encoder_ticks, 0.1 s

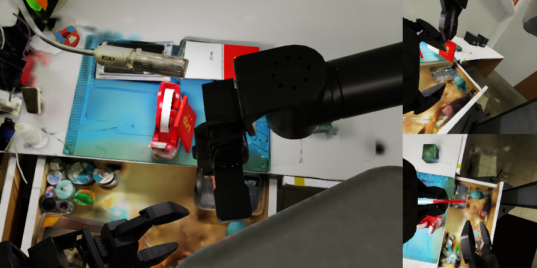R joints -79 -27 103 -115 13 3 78, 268 4 131, -13 2 -99, 6 100 2, 5. L joints 32 44 -6 -110 -42 -49 -28, 176 80 87, 10 -87 -49, -57 35 -74, 92. Camera 157 53 880, 24 -4 -97, -17 -99 0
1150,1738,3216,736,2198,2084,2931,5,2406,2551,1984,798,1570,1486,1724,92

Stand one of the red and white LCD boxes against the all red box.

1147,1871,3224,864,2208,2228,3013,0,2408,2553,1985,798,1569,1487,1723,92
